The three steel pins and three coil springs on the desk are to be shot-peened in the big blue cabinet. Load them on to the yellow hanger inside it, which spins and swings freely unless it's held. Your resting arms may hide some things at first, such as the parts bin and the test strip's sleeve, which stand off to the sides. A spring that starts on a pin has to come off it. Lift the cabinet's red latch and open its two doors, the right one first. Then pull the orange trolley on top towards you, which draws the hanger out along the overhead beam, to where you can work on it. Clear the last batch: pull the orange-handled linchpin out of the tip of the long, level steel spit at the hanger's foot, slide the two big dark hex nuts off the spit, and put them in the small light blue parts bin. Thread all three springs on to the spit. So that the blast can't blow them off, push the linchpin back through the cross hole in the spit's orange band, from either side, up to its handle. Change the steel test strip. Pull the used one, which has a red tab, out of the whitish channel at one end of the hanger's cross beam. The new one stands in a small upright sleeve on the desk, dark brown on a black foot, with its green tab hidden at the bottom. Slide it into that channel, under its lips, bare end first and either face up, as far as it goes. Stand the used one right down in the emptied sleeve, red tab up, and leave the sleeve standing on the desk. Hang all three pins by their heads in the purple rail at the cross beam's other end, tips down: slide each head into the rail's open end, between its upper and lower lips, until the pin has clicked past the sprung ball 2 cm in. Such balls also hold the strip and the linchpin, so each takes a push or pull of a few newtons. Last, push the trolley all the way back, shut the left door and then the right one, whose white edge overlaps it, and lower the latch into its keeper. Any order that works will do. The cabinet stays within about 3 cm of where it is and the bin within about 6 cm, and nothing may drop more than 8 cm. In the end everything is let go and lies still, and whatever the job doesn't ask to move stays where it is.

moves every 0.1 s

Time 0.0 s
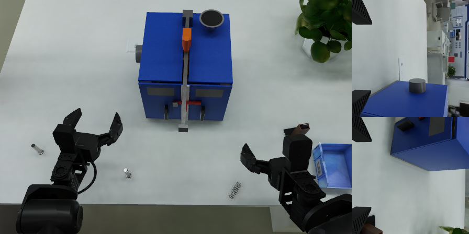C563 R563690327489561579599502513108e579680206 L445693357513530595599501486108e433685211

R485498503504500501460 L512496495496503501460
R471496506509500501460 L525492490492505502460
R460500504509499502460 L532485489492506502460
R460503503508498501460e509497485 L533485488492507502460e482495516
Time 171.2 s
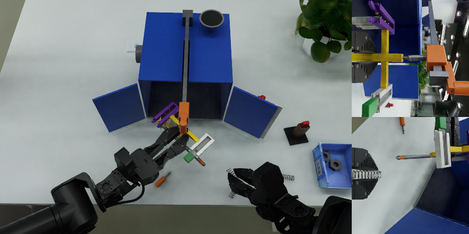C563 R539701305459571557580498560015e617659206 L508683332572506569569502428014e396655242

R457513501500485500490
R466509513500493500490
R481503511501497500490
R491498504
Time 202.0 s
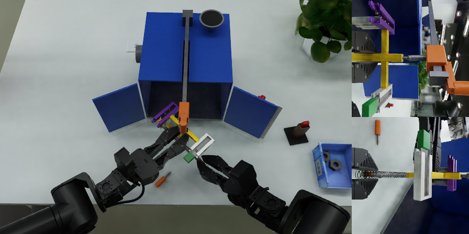C563 R520703317442552562572498569015e616659214 L508683332572506569569502428014e396655242

R495501505
R495501505
R495500505
R495501505
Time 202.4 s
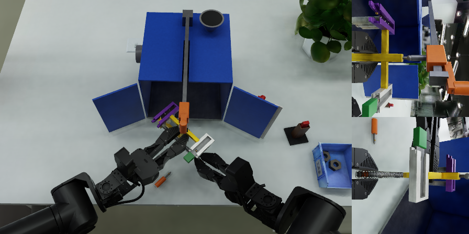C563 R518703318442552562572498569015e614660216 L508683332572506569569502428014e396655242

R496501505
R496501505
R495501506
R496501505
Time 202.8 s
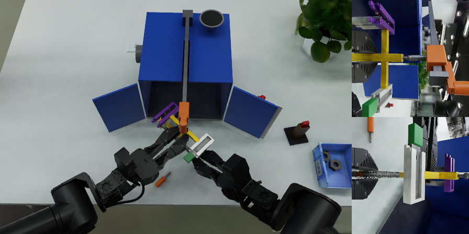C563 R516703320442552562572498569015e613662218 L508683332572506569569502428014e396655242

R496501505
R495501505
R495501505
R498501503
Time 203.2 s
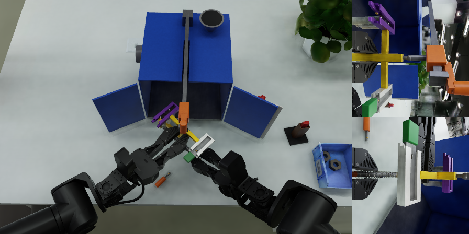C563 R515703322442552562572498569015e611663219 L508683332572506569569502428014e396655242

hold
R500501500500500500523
R500501500500500500523
R500501500500501500520
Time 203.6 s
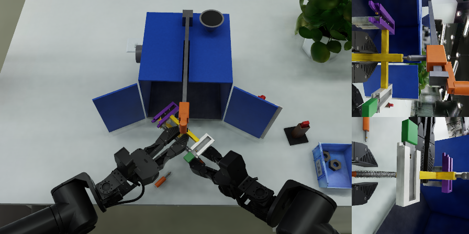C563 R515703322442552563573498569032e611663220 L508683332572506569569502428014e396655242

R500501500500501500508
hold
hold
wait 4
R500498500
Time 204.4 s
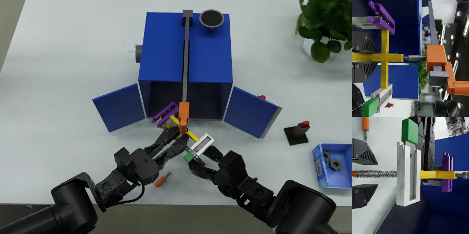C563 R515703322443552563573498568036e611663219 L508683332572506569569502428014e396655242

R500495499
R501494500
R502493501
R502493501
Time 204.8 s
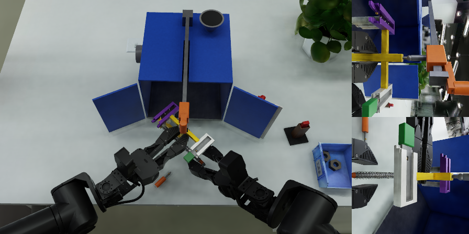C563 R515701321442552563573498569036e611663219 L508683332572506569569502428014e396655242

R501493501
R502493502
R502492501
R502493502
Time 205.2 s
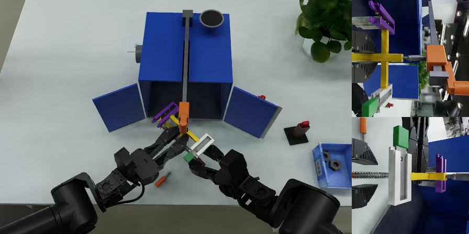C563 R515699321442552563573498569036e612662219 L508683332572506569569502428014e396655242

R501496502
R501499502
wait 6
R506492496509500509500
R511483491517499518500
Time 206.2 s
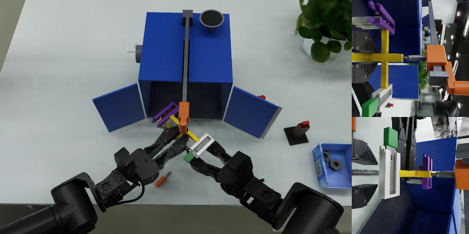C563 R515692322437539568573497569036e612662216 L508683332572506569569502428014e396655242

R508498490517499519500
R499504499517500518500
R489505507512500514500
R485505511507500510500
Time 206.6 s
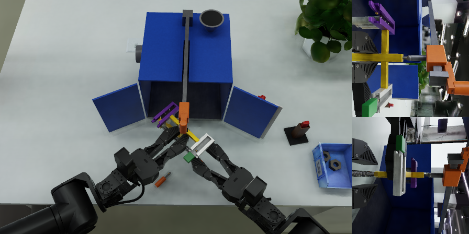C563 R514691323432508573573498569036e607668206 L508683332572506569569502428014e396655242

R483499517504500505500
R481501518
R480498518
R479498518
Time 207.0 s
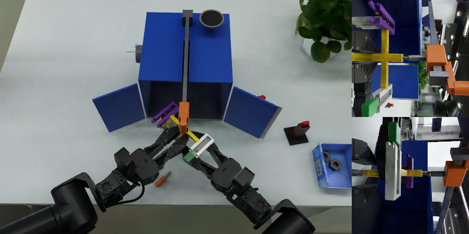C563 R508691331432505573573498568036e599672212 L508683332572506569569502428014e396655242

R487499510
R495499503
R499501499
R499501499
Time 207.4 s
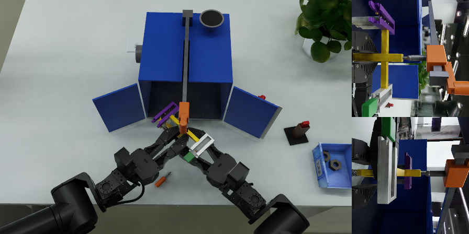C563 R506691333432504573573498568036e597673214 L508683332572506569569502428014e396655242

R499501499500500500464
R499501499500500500464
R499501499500500500474
R501501501500500500489
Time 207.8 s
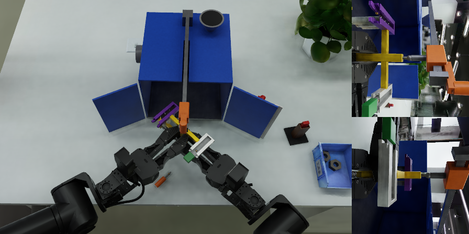C563 R505691332431504573573498569013e597674214 L508683332572506569569502428014e396655242

R501501501500500500489
R501501501500500500489
hold
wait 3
L500500499499500500517
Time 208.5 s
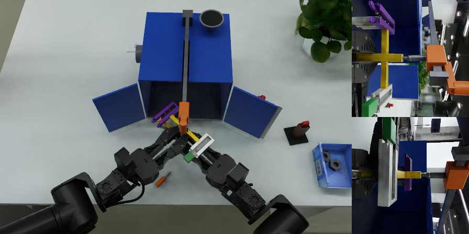C563 R505691332431504573573498569013e596674214 L508683332572506569569501428015e396655242

L500500499499500500517
L500501499500500500514
L500505499500500501506
L500506499
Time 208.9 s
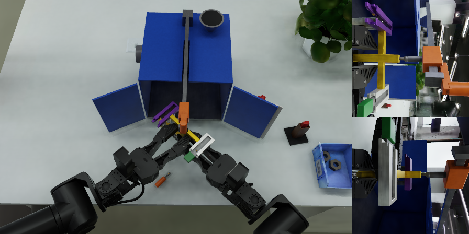C563 R505691332431504573573498569012e596674214 L508681332572505569569501428029e395655242

L501505499
L500505499
L500505499
L500505498
L501505498
L486506485
L472506471
L468515464495500504509
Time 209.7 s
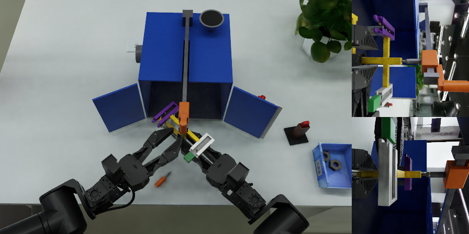C563 R505691332431504573573498569012e596674214 L500681327571506570570502428030e389651237

L474520461492501507509
L479529462487501512507
L482537463483501516500
L484536462482501516500
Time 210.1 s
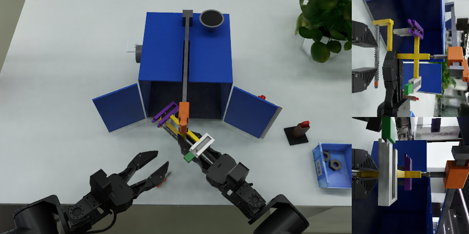C563 R505691332431504573573498569012e596674214 L491693313568531566570501428037e380640230

L483534463482501516500
L483535463482501517500
L483533465483501517500
L491519478490501510500
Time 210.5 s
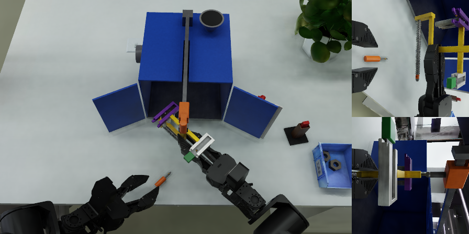C563 R505691332431504573573498569012e596674214 L484706300558560555569500428038e376632227

L498505493497500503500
L499503498
L499504497
L499504497
L499504497
L499504497
L499504497
L499504497
L499503497
